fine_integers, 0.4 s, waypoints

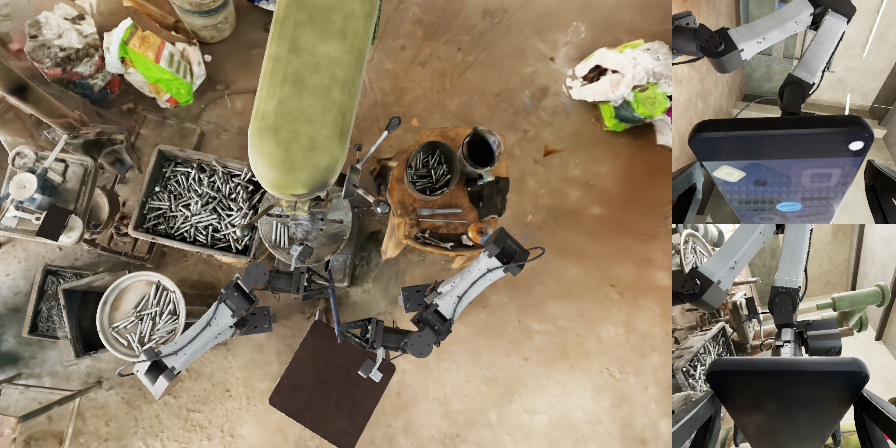R -52 -11 1015, 31 95 1, 15 -6 99, 79. L 55 16 1000, -26 -96 -5, 12 -9 99, 98. Camera -3 1 2137, 19 -2 -98, -13 -99 0
-5194,-1051,101504,5108,20726,21581,7899,5460,1613,100019,16299,-991,-3070,9820

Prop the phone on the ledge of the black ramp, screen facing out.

-5191,-1117,101548,5118,20771,21607,3769,5817,1474,99858,16309,-631,-3089,9820
